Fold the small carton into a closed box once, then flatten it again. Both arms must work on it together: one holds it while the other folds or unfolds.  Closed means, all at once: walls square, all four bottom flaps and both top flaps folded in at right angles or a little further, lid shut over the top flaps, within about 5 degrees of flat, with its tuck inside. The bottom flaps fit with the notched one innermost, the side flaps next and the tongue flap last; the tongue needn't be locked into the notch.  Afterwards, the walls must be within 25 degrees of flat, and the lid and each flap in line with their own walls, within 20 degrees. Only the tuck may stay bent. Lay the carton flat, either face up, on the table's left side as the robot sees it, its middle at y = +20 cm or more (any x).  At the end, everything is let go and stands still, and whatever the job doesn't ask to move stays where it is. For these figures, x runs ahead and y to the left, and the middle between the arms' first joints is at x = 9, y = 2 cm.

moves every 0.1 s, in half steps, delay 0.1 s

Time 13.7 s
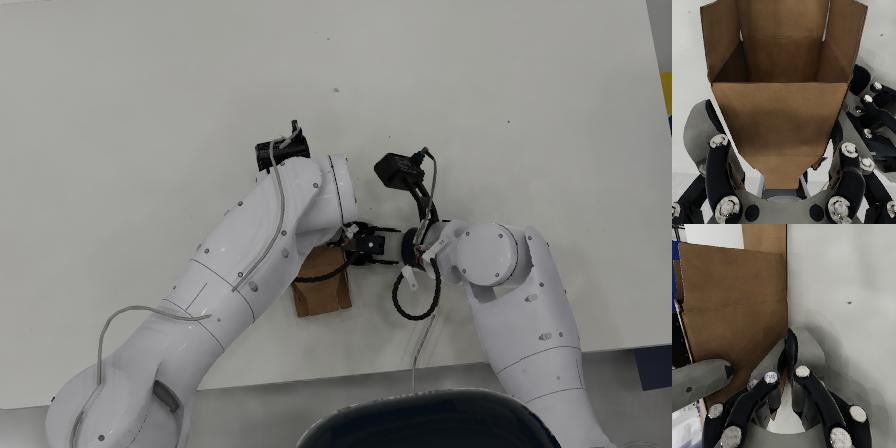C576 R507819321423560519563577512000e576759236 L496806319500600499597500523091e452727256

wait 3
R530490506 L500476500502500498490
R557480511500502500500 L502452500
R564474522 L499448506502498496490
R548472518501506508500 L503460508512494485490
R539470513500508514500 L505470509517488474490
R541470511502510514500 L507474505520488470490e441530458
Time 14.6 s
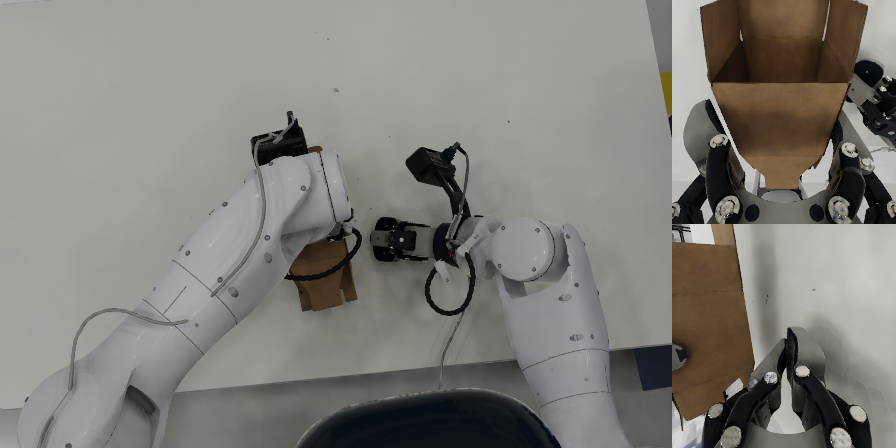C576 R519814322421558520560580509000e580760234 L497796320510599507596489526091e445728253

R539470511502512514500 L509474505520488470490e451534454
R539470509500512514500 L505474507520488472490
R539470509500510514500 L507474505518486470490
R541468511502510514500 L507474505520486468490
R541468511502510514500 L507474505520488468490
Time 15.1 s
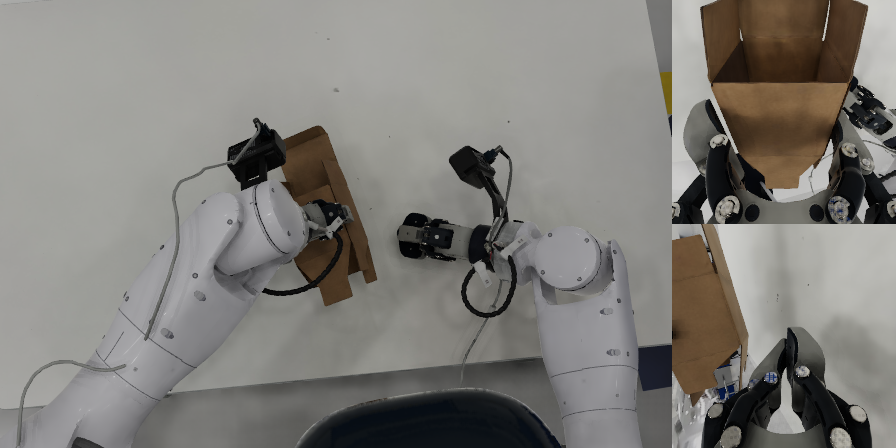C576 R528808323416547526550586504000e583761230 L500789322533590528586459531091e436738240

R539470509502510514500e528502487 L505474505518488470490
R539470509502510514500e530502488 L505474507520486470490
R532472506501510512514 L503476506520486470490e517550432
R521470507501510512505 L504480502518486470490e523548432
R517468506502510512500 L507476505518486468490
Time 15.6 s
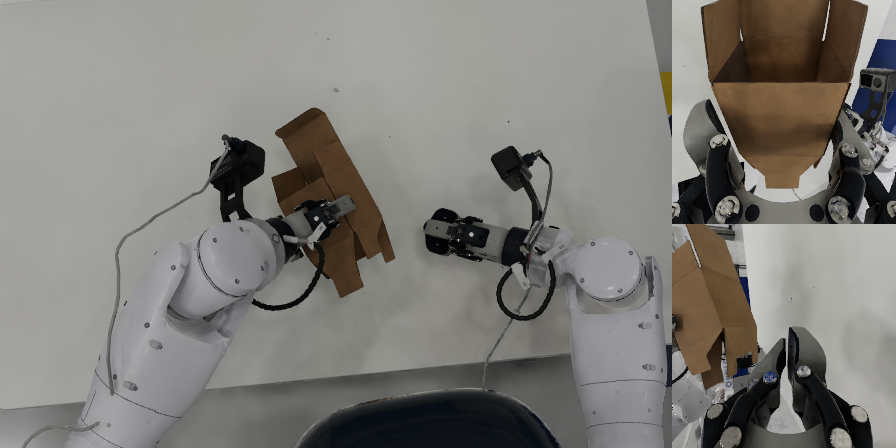C576 R535801324413538533540592500006e587762226 L502782324551572547568433529091e437749225

R516468504502510514500 L507476505518486470490
R516468504500510514500 L505478507518486470490
R517468506500510514505e516500486 L505478505520488470490
R517466506502510514506e518500486 L503480504520486470490
R518472502502508512506 L503480504518486470490
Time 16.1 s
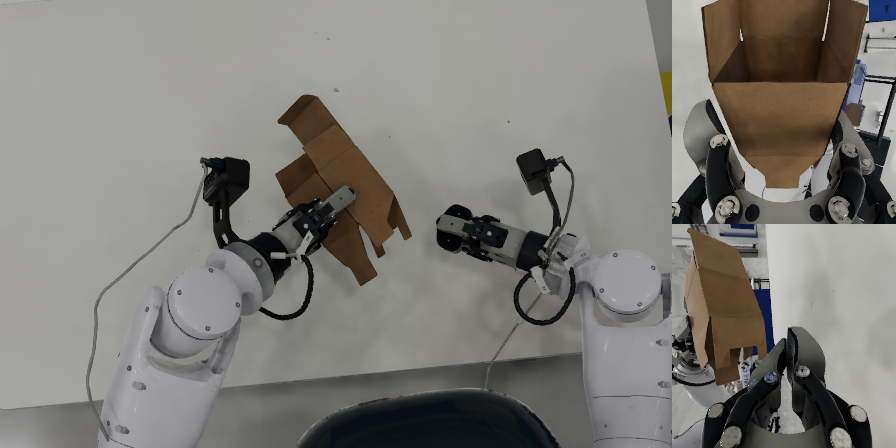C576 R539795324412527540528596497001e588762222 L505776326561545565544412520091e443756211

R518470504502508512505 L503480504518486470490
R517468506502510514500 L503480506518486472490
R517468506500510514500 L503484506518488472490
R518470504500510514500 L503482506518488470490
R511478505503506508500e509500491 L498494504508492483490
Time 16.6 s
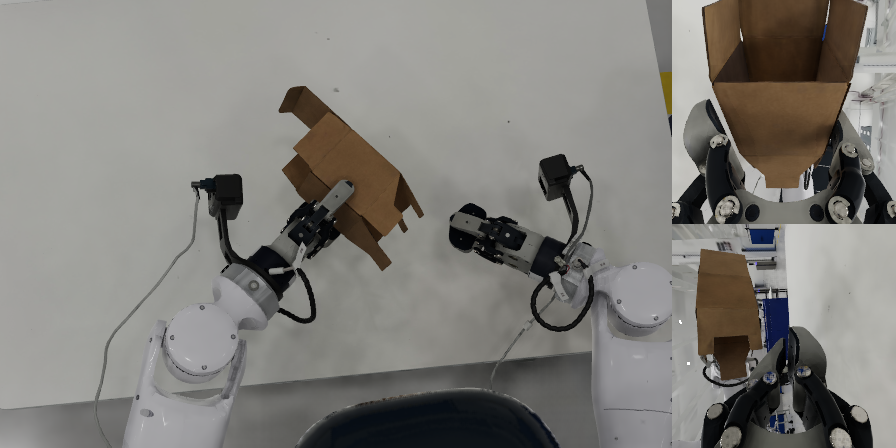C576 R542788324413517546517598495002e588762219 L507769327562515577517402506091e451760203

R505488505e513500496 L496504500500496496490
R503492504 L496502501
R503492504
R503492504
R503492506
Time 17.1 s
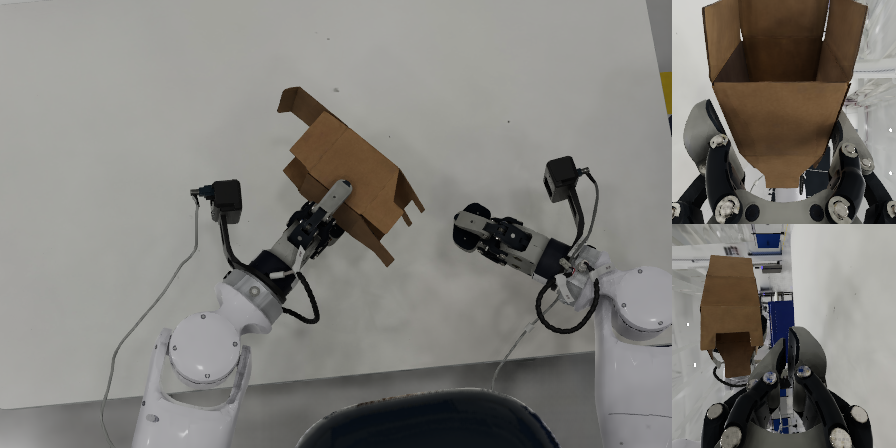C576 R543788324413516547515599495002e589762218 L507769327561514578516401506090e453760201

R501494504
R501496504
R500496502
hold
hold
hold
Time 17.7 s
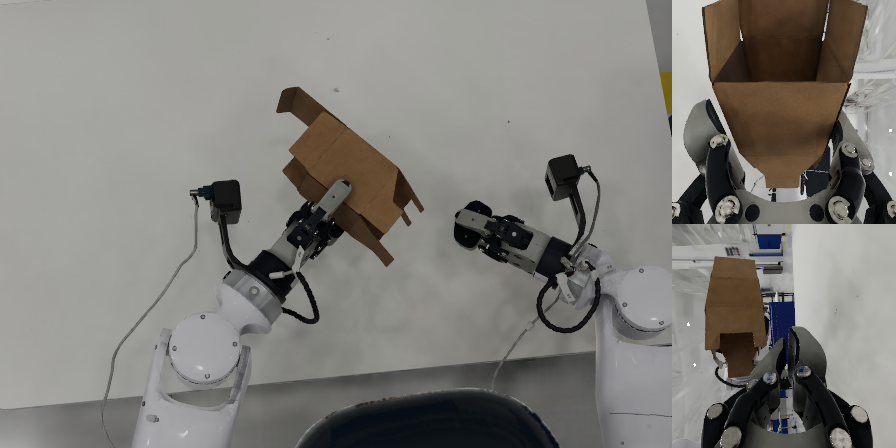C576 R543787324413515547515599496002e590762218 L507770327561514578516401506090e453760201

hold
R500494504502502502500e506500499
R497478508505504505500e521498495
R493462507511506509500e544496489
R488452501512508516500e561490483
R481456490506508519500e571486481
R480468479499508522500e573480481
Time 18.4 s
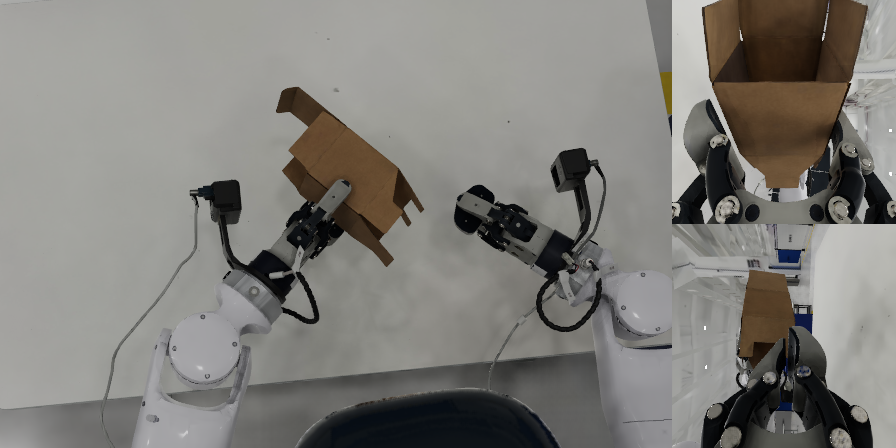C576 R542775327417500556502600503002e600760216 L507770327561514578516401506090e453760201

R483482472493508521500e571478483
R488500470486508518500e564476484
R490510470484506516500e550478488
R493514477489502509500e531486494
R496512487e513494496
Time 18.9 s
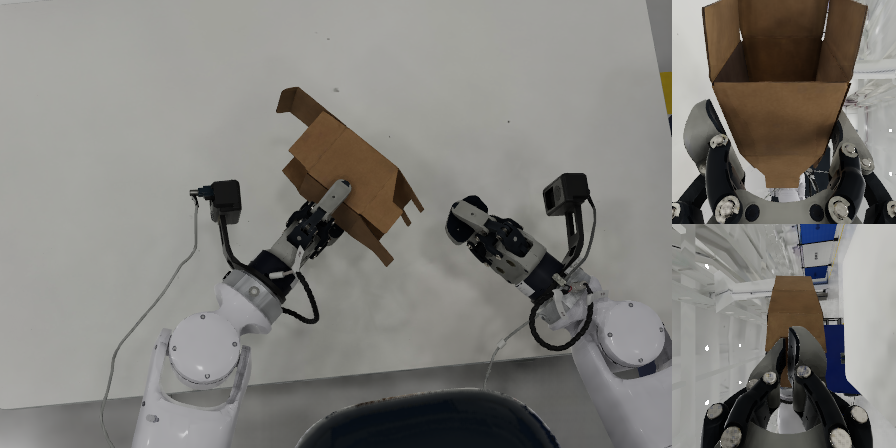C576 R540773323422491563485599495002e613756212 L507770327561514578516401506090e453760201

R499504496
R499502496
R499502496
R498504498
R500502498
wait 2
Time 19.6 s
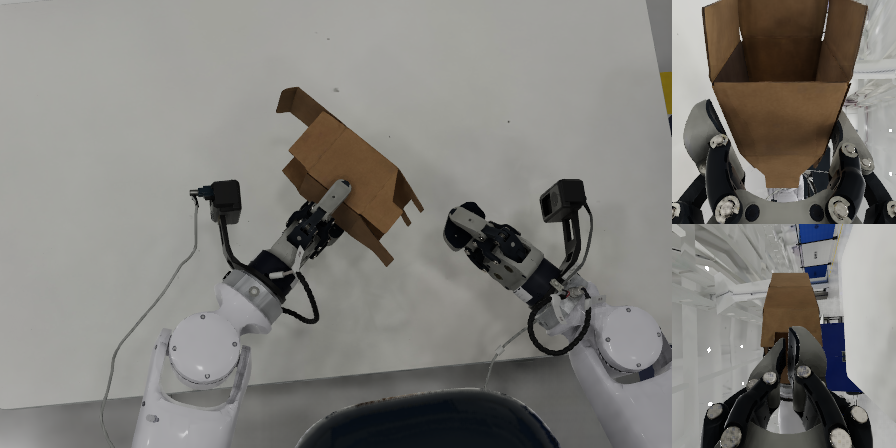C576 R540773322422492562485599494002e613756214 L507770327561514578516401506090e453760201

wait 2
R481500524
R462500548
R457496553
R449492540
R436490530
R452490516
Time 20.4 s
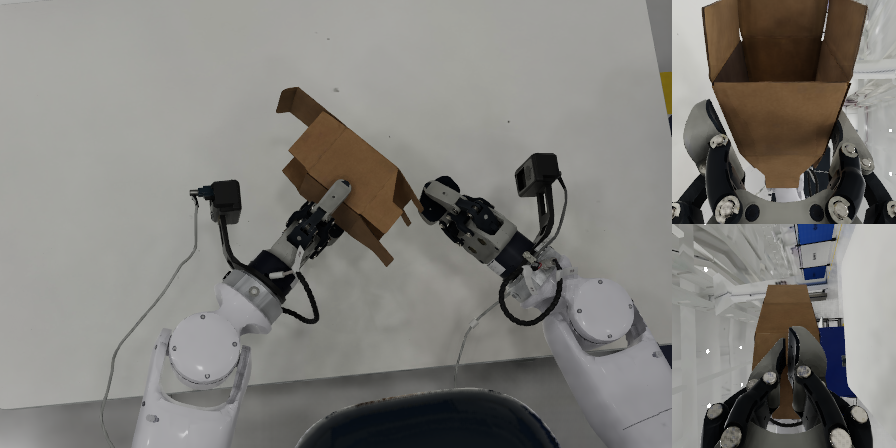C576 R528773332422492563486599494002e607758220 L507770327561514578516401506090e453760201

R461490491
R457492471
R449490470
R456494482
R490496467500500502519
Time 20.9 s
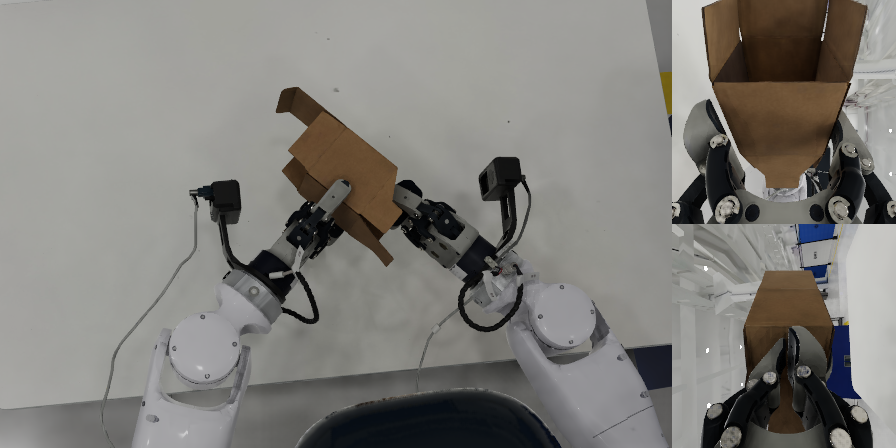C576 R519771328422492563486599495002e604759218 L506770327561514578516401506090e453760201

R519498446500500502519
R526506455500500500512
R522506468500500500525
R522500472500500500523
R512502483498500500536
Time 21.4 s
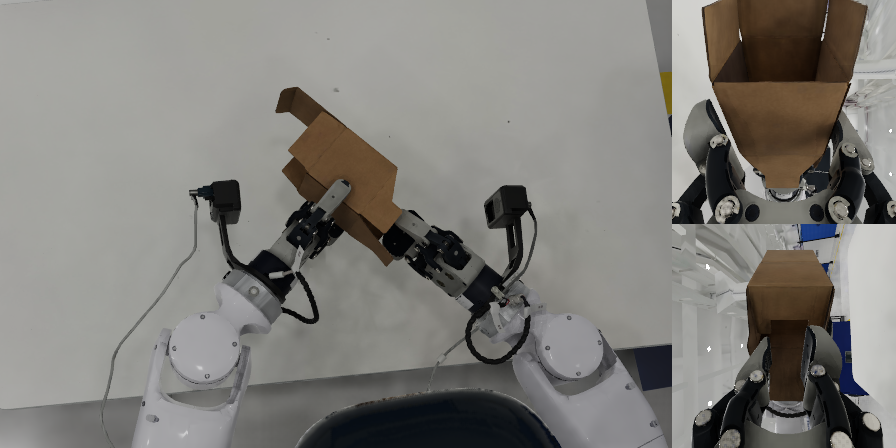C576 R523771318422491562485599495040e607758212 L506770327561514578516401506090e453760201

R500500496500500500525
R496498501500500500536
R494498503500500500525
R478496517500500500514
R462494530
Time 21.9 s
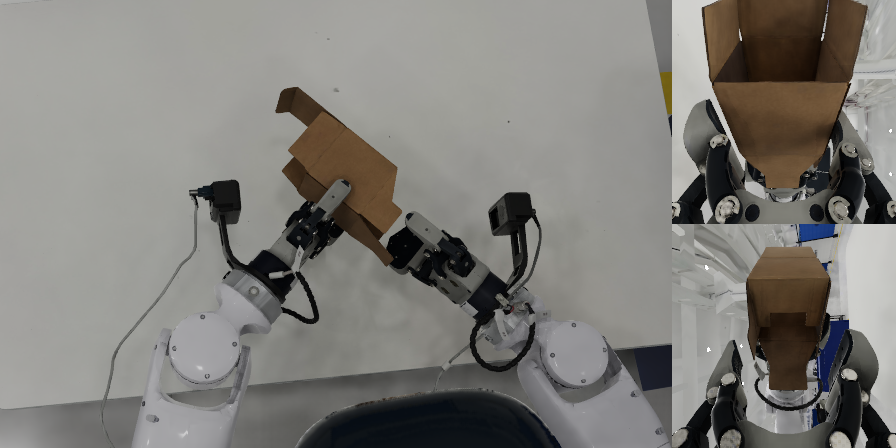C576 R522772318422492562485599494085e607758211 L506770327561514578516401506090e453760201

R471492523502500502479
R484494512502500502479
R491500507500500500464
R491498507500500500474
R484496512500500500472
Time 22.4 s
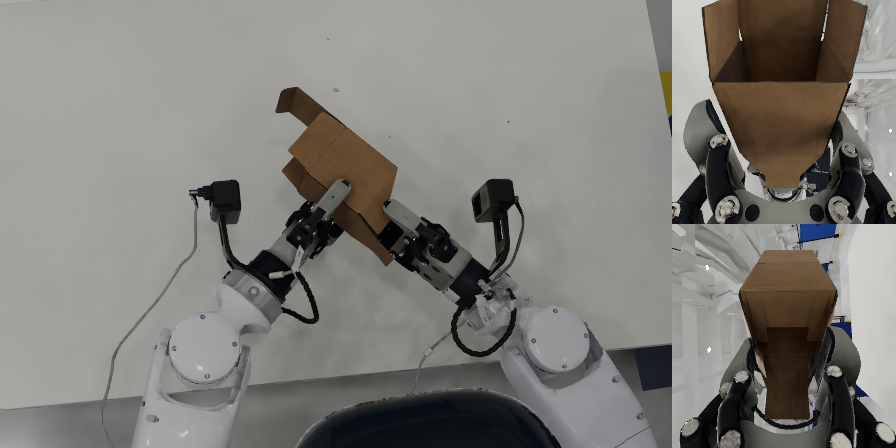C576 R518771322422491562485599494046e604759214 L506770327561514578516401506090e453760201

R478496517500500500483
R507498493500500500481
R538500466500500500488
R538506468500500500494
R539508464500500500490
